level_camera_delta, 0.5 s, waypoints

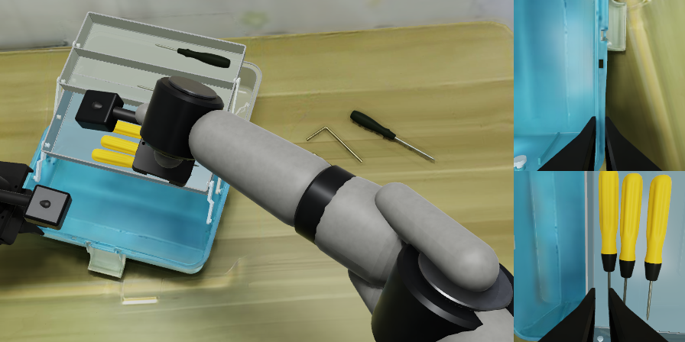R -121 755 327, -27 96 6, 25 1 97, 11. L -291 808 256, 32 94 -9, -25 -1 -97, 7. Camera 879, 0 92 38, 100 0 0

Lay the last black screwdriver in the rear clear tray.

R570460516509508503519 L500500500500500500493
